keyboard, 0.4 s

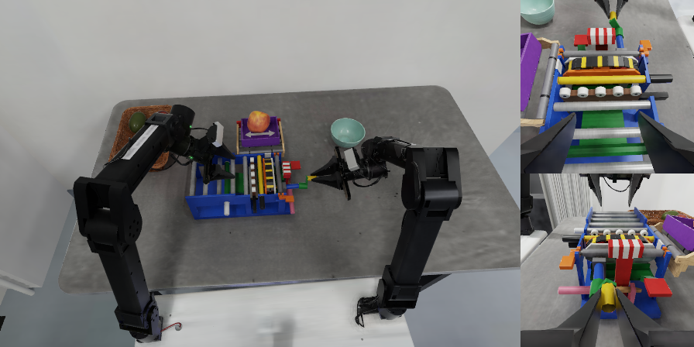R 151 737 491, -97 25 -5, -5 -1 100, 14. L -92 689 498, 74 68 3, 4 0 -100, 61. Camera 865, -1 82 57, 100 1 0

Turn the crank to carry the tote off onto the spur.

R> f6 w4 x14 L> x1
